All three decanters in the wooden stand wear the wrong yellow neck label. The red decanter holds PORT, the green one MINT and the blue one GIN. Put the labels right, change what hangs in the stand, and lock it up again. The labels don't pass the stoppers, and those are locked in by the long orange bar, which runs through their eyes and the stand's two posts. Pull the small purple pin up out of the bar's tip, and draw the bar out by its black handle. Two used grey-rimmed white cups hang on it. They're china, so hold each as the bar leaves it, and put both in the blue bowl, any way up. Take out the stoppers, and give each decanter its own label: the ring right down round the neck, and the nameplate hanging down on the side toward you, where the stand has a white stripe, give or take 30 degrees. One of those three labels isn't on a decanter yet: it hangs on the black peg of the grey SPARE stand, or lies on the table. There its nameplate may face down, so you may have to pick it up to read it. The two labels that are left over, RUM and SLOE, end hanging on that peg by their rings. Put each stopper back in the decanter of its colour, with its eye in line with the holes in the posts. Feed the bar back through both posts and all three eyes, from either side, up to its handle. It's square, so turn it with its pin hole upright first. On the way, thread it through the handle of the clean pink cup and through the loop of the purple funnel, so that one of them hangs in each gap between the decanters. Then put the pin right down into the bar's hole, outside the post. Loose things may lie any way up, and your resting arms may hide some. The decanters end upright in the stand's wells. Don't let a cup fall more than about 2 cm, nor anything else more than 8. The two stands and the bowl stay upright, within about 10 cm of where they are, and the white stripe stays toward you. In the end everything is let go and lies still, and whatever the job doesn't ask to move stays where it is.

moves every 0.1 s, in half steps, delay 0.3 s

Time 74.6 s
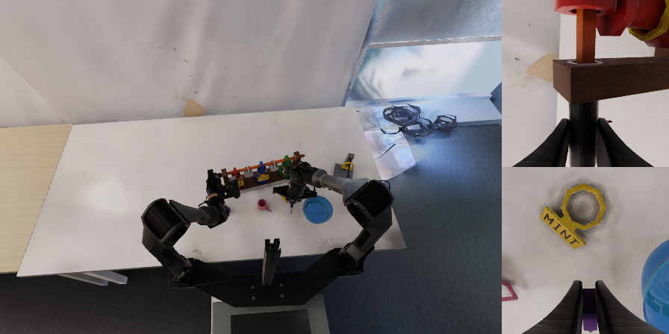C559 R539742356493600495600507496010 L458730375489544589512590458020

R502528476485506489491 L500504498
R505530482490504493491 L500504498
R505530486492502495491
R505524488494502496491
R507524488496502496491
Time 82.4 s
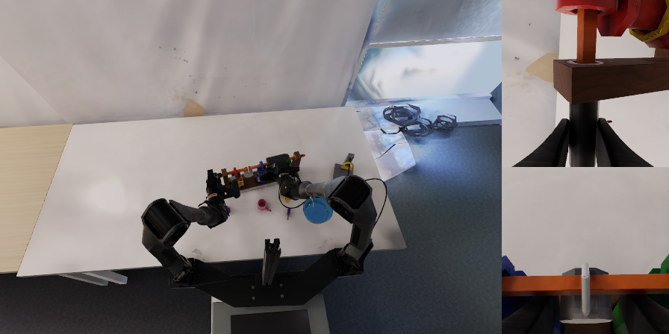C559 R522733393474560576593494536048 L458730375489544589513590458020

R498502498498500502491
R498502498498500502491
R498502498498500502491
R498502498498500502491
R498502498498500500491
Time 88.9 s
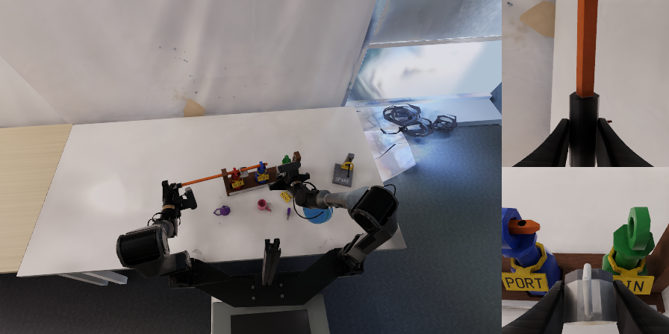C559 R531729380467563570590499543036 L420730364489545589514589457020

R564516447475492492500 L521500508
R567514443473494490500 L523500508
R569512439469496488500 L525500510
R561512442471498486500 L525500510
R554514446473498484500 L521500510
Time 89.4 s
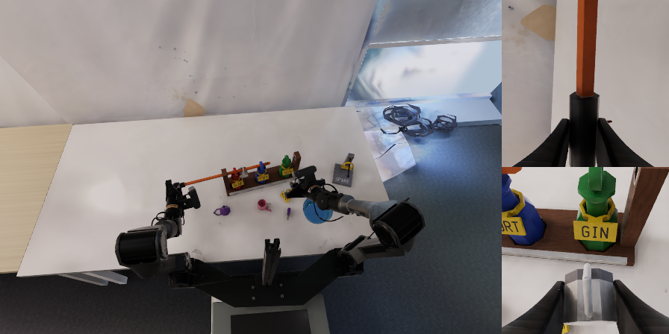C559 R544732371463573558587504550036 L423730365489545589514589457020

R550516452475500484500 L519500511
R543516457479500484500 L519498511
R535514463483502489500 L517498513
R526508474488502493500 L515500511
R522508478490502493500 L511500511
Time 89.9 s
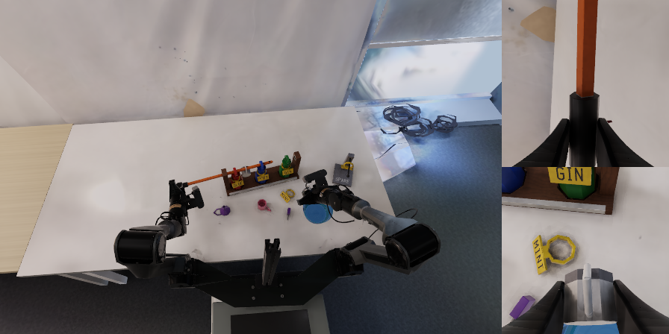C559 R555733362470585543586505550036 L426730365488545589515589457020

R518510479490502493500 L511500511
R517510481491502491500 L509500511
R517510481491502491500 L509500511
R517510481492502493500 L507500509
R515508481492500493500 L504500506
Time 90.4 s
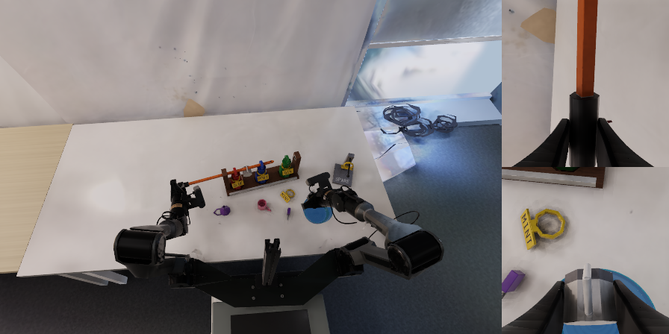C559 R559735358475589537587504550036 L427730365488545589514589457020

R513508485494500496500
R509506487494502496500
R507504490
R505504492
R502502494
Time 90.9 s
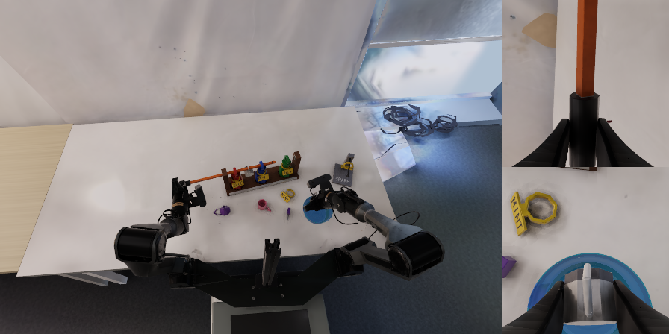C559 R562736356479592534587502549036 L428729367489544589513589457020

R502502494
R500502494
R500502496
hold
hold
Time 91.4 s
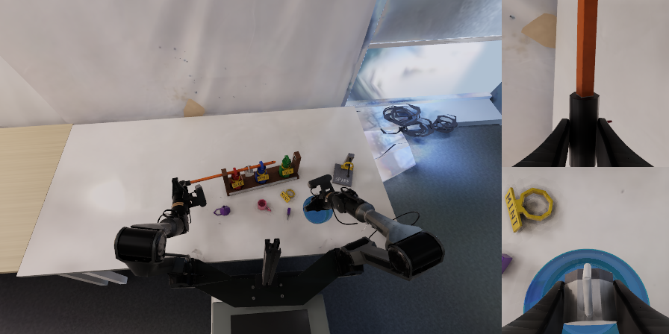C559 R562736355480592534588501548036 L428729367489545589513589457020

hold
R500510500
R500518500
R498530500
R498538504
R496528506
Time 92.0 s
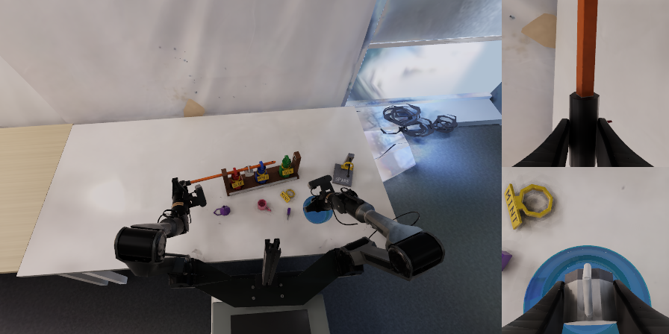C559 R563737354480592533588502548036 L428729367489545589513589457020

R496524506
R496522506
R498524506
R498522506
R498520506
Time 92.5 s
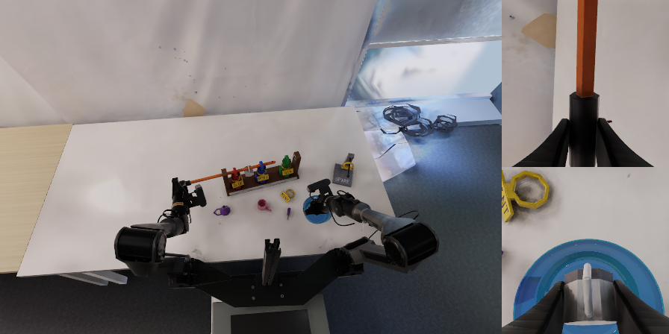C559 R563743354481593532588502548036 L428729367489545589513589457020

R498518506
R498518504
R498514504
R498510504
R498504504
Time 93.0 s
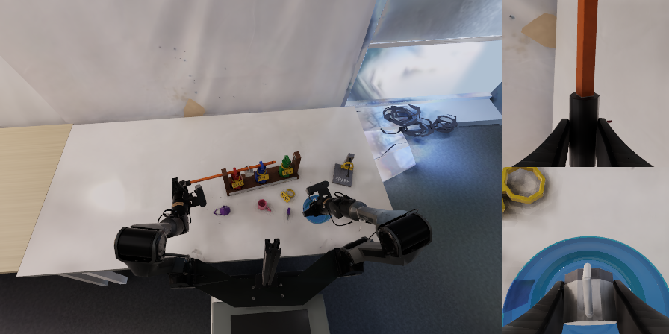C559 R563747354481593533588501548036 L428729367489545589513589457020

R498502504502500502514
R498502504502500502511
R498502504502500502506
hold
hold
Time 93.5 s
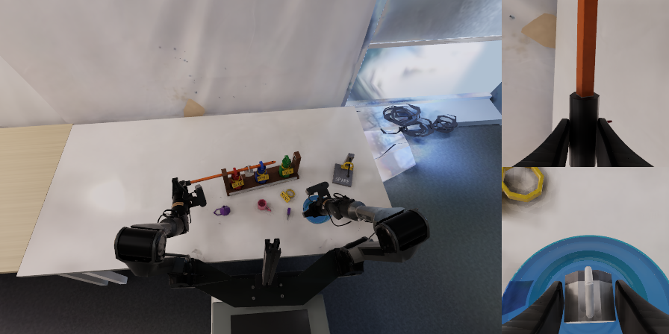C559 R562748354480592533588501548043 L428729367489545589513589457020

hold
hold
hold
hold
hold
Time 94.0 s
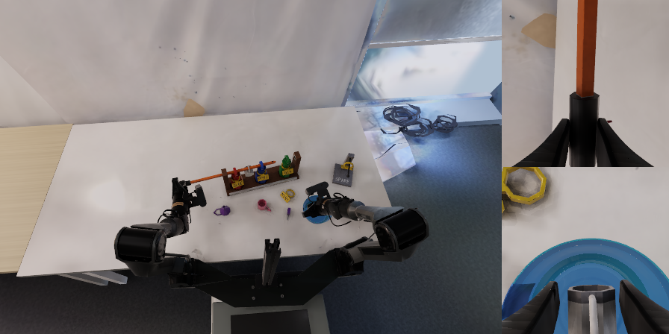C559 R562748354480592534587502549047 L428729367489545589513589457020

R502488494
R505478490
R507468485
R507466483
R505456486
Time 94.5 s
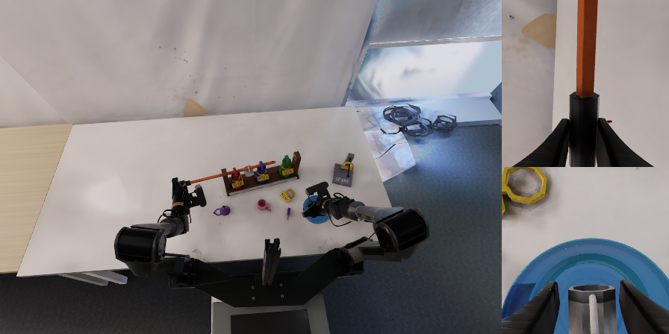C559 R562748354479592534587502549047 L428729367489545589513589457020

R503446490500500502500
R488438503507498511500
R473436510513496517500
R450448528520494524500
R433460541526494526500
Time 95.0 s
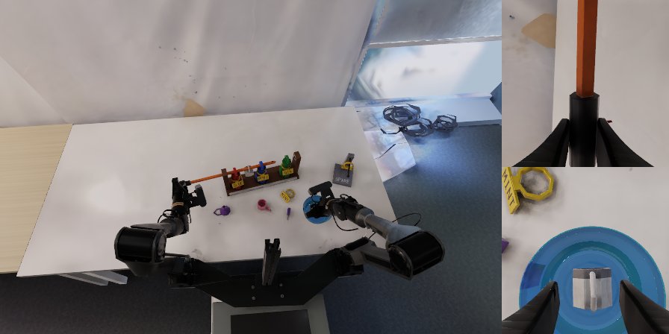C559 R563740351479592533587503549047 L428729367489545589513589457020

R439470541524496522500
R432478545525498518500
R429490543521498516500
R420492546523498516500
R416490546523498514500
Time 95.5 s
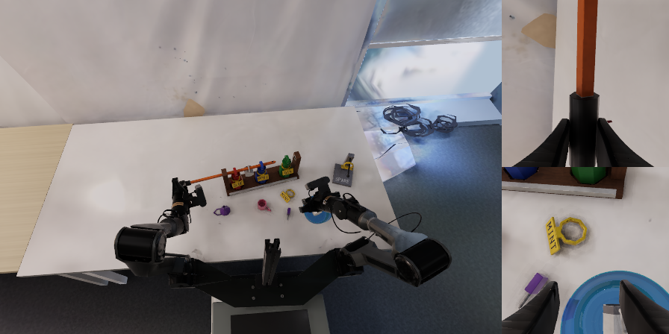C559 R553733356464582544585508552047 L428729367489545589513589457020

R412484547523500514500
R412484549521504512500
R412482547519506510500
R410480545519506508500
R412480545519508508500
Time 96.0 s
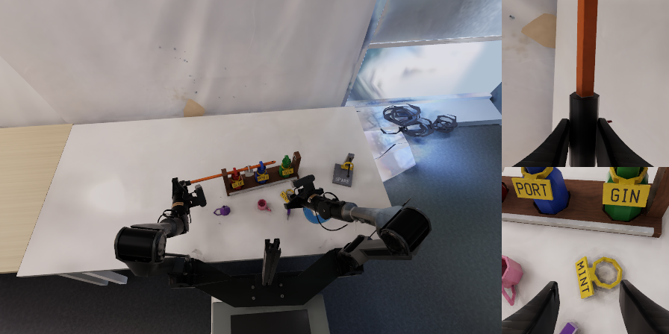C559 R538735363458574552583509555047 L428729367489545589513589457020

R413478541518512505500
R411476539516514501500
R411474535514516499500
R417476532510516499500
R428476527510516499500
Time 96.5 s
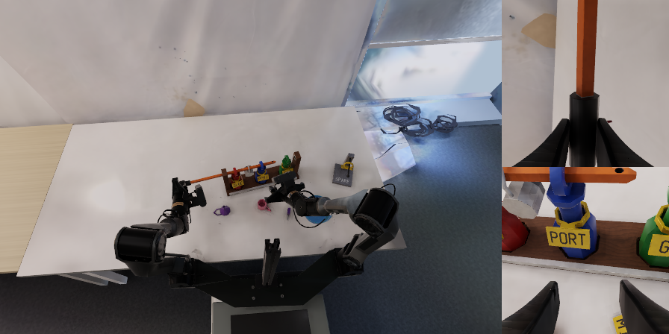C559 R521733370459566562585505552047 L428729367489545589513589457020

R438478521508514499500
R449480516506510498500
R461484513504508498500
R467484512504506500500
R471486510504504500500
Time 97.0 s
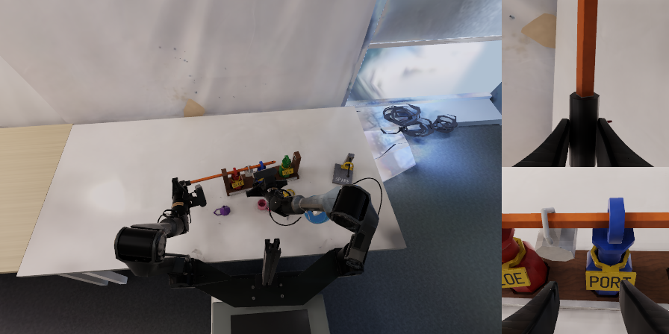C559 R507731376468563571591500542047 L428729367489545589513589457020

R471484510504504500500
R473484510
R473484508504504502500
R473484508506504502500
R473484508
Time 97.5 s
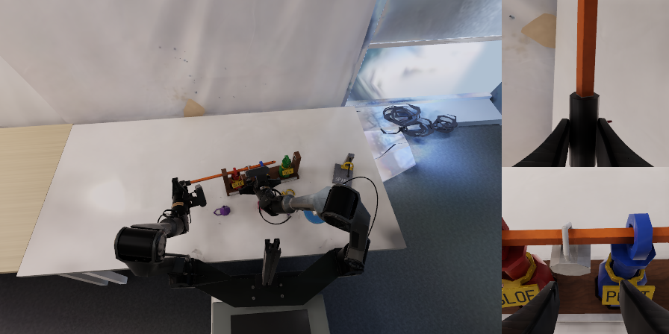C559 R502730377473562573593497538047 L428729367489545589513589457020

R480486504
R486486503
R488486501
R488486501
R488486501
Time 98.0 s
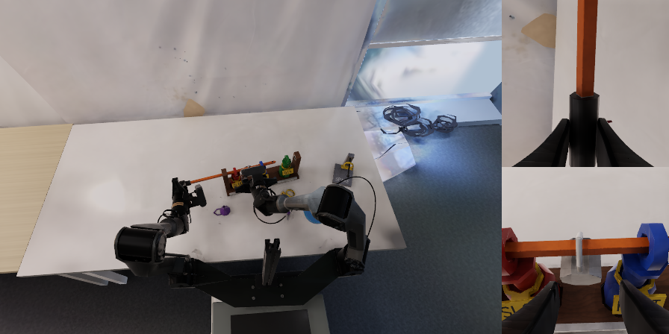C559 R499730379475561575594495535047 L428729367489545589513589457020

R488486501
R490488501
R494492502
R496494502
R498496500
hold
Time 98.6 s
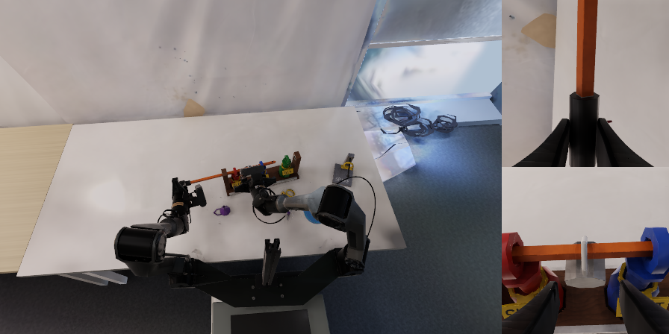C559 R498729379474561575594496535047 L428729367489545589513589457020

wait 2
R495508512
R492514519
R492516521
R494522522
R494522520
R495520518
R495518518
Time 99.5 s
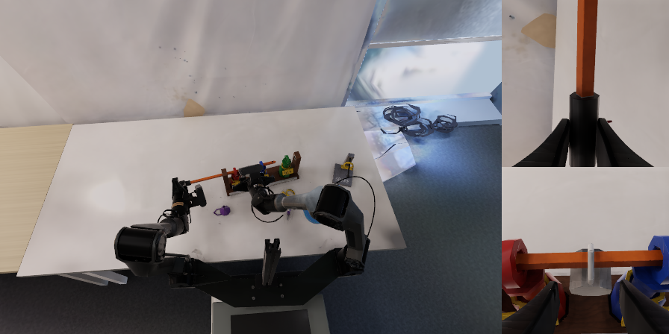C559 R497730381474560576593495536047 L428729367489545589513589457020

R495518516
R497516512
R498512506
R500510504498500500495
R500508502498500500495
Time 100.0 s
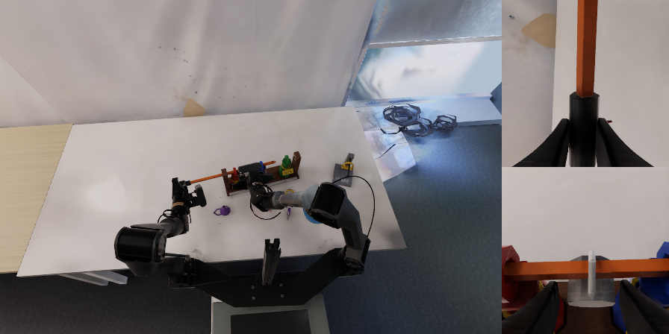C559 R496732384474560576593495536047 L428729367489545589513589457020

R500510502498500500491
R500510502498500500491
R500508502498500500491
R500504502498500500491
R500504502498500500495
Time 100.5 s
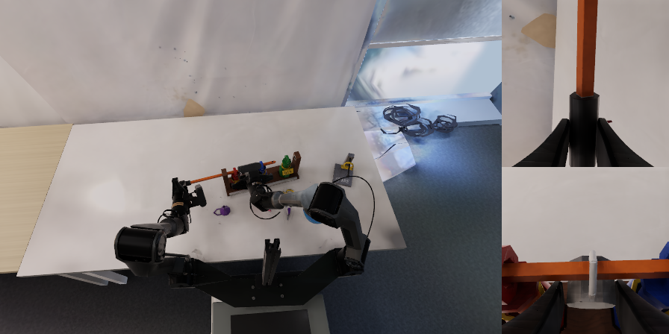C559 R495733384474560576593495536038 L428729367489545589513589457020

R500504502498500500495
R500500502498500502495
R500496502498500500505
R500496502
hold
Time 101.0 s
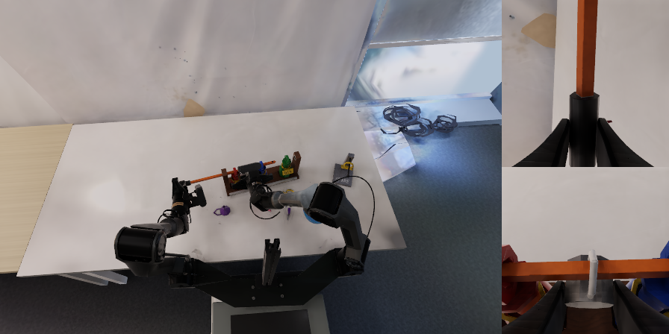C559 R495733384474560576593495536036 L428729367489545589513589457020

hold
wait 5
L482500495
L465502489
L443502484
R508496503 L426504474
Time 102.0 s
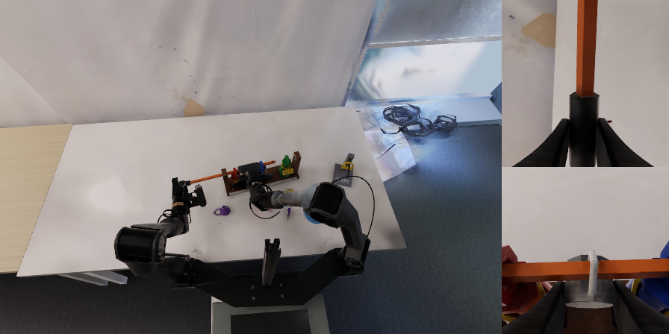C559 R495733384474560575593495536036 L428729367489545589513589457020

R510498503 L418506470
R508498503 L418504472
R506498500 L422502474
R506500500 L427502478
R504500498 L449498486
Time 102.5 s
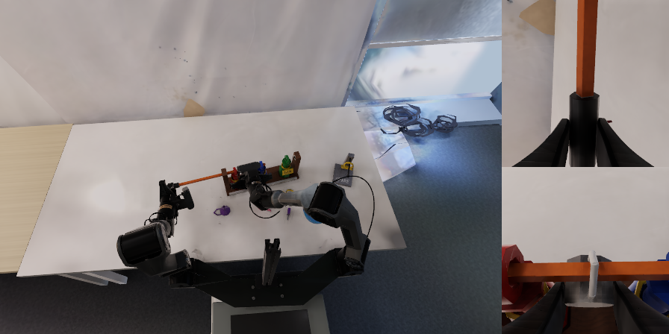C559 R494733384473561575593496537036 L415730364489545589514589456020

L455496489
L457494491
L454492493
L460492495
L472490498
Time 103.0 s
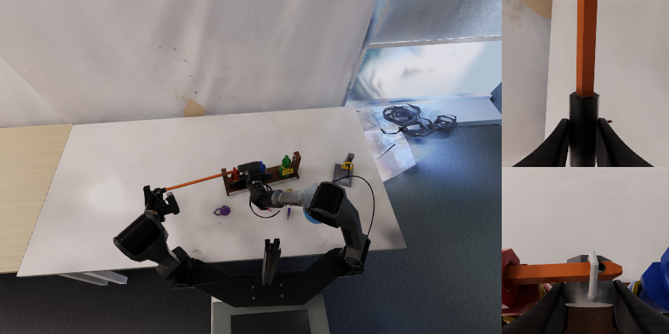C559 R495732385473560575593496536036 L403731359490546588516588456020

L478490500504502504490
L480488500504502504490
L478488500504502504490
L476488500506502504490
L478488500506502504490
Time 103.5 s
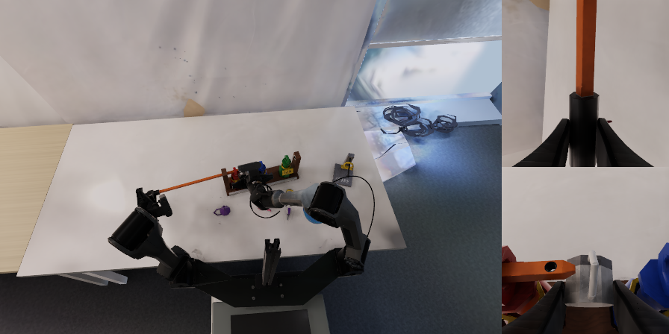C559 R496733385474561575593495536036 L398732358490547588516588455020

L480486500506502504490
L486486503506502506490
L490486503506500504490
L494488506504502504490
L494488506504502504490
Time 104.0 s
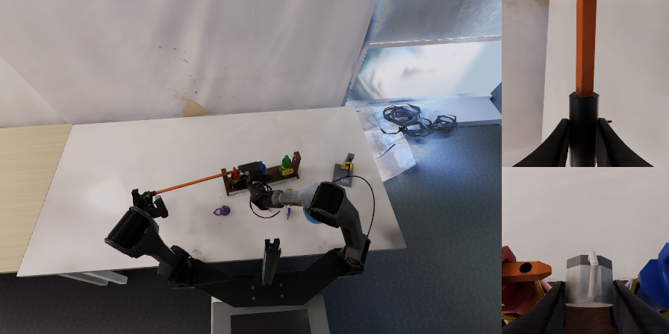C559 R496733385474561575593495536036 L394732357491547588516588455020

L494486506504500504490
L494488506504500504490
L496490504
L496490504
L496492504
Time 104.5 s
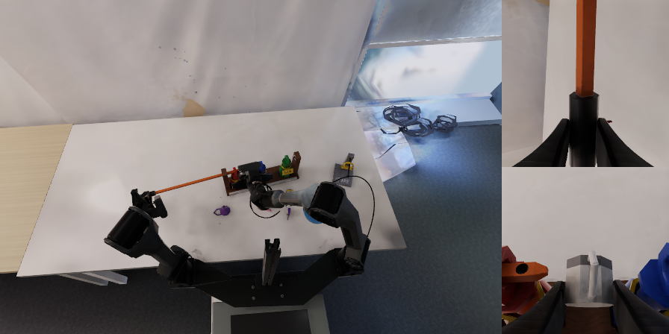C559 R496733385474561575593495536036 L394732357491546588516588455020

L498494502
L498494502
L500496500
hold
hold
hold
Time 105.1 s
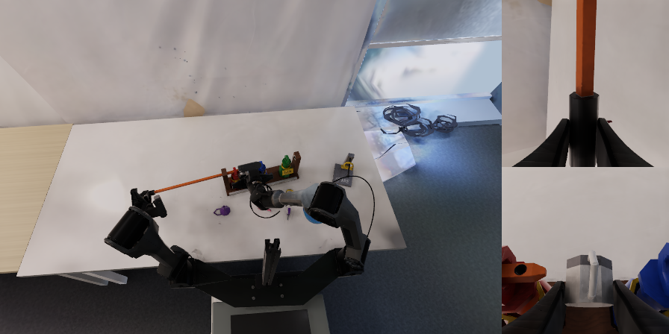C559 R496733385474561575593495536036 L393731357490545589514589456020

hold
R503496488 L486500497
R508492475 L471500492
R517486455500498502500 L451500488
R525480442498498504500 L441506483
R545484441493490508500 L439508481
R560490446491484509500 L439508481
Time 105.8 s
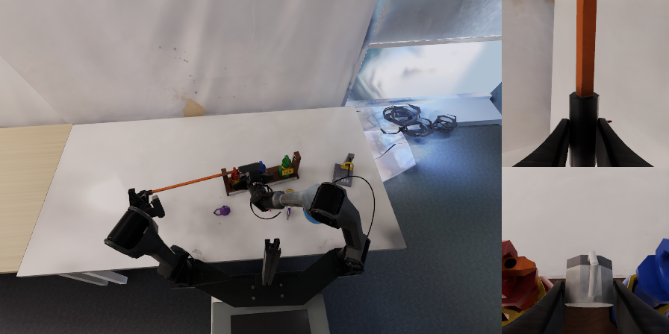C559 R496732383474561575593495537036 L390729357489544589513589457020

R549498462493484510500 L459508487
R552508470491484509500 L465508487
R560516473489482509500 L467508487
R570520471487480509500 L463506487
R575522468484482505500 L465506489
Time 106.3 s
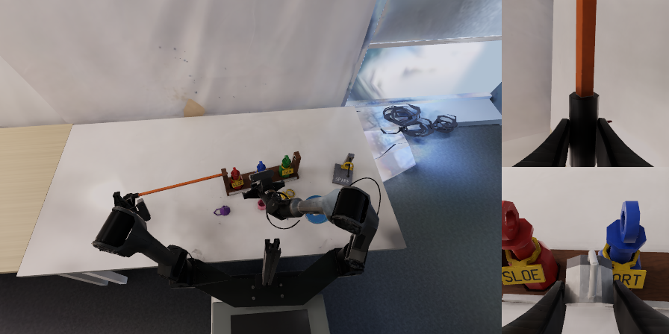C559 R506729372465562571590500544036 L378730354489545589512589457020

R575520464482484503500 L471506490
R575520464480486498500 L477506492501500492490
R579518462478490496500 L488504495503500490490
R581516458476492494500 L498504500503500490490
R581516458477494492500 L504504502505500488490
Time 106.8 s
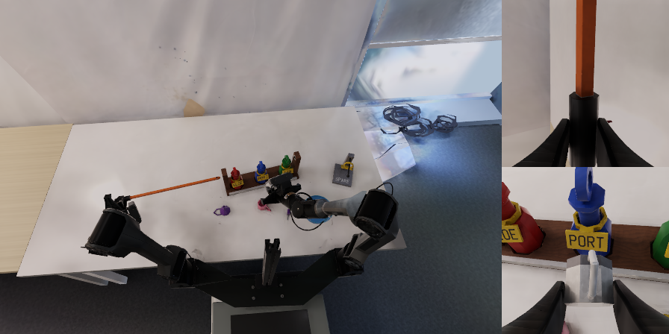C559 R520732367455566561584508554036 L370730351488546588510589455020

R580512454475496490500 L504504502505498488490
R580510452475498490500 L504502502505498490490
R580508450475498488500 L504502500503498490490
R580510448473498484500 L504502500503498490490
R580510446471500480500 L502502500503498492490
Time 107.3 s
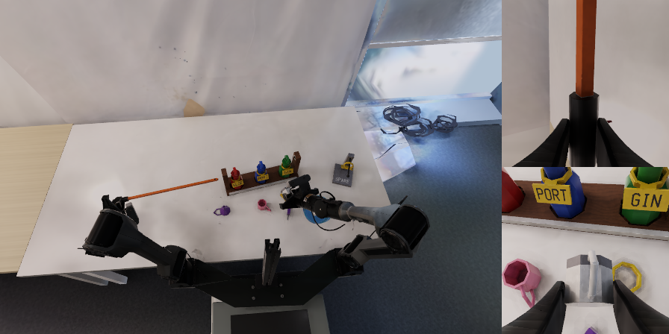C559 R537733360455575548582513556036 L369731351489546588510589455020

R576512448473502480500
R572514453476504478500
R563514463480504478500
R554512470483506481500
R546510477487506485500
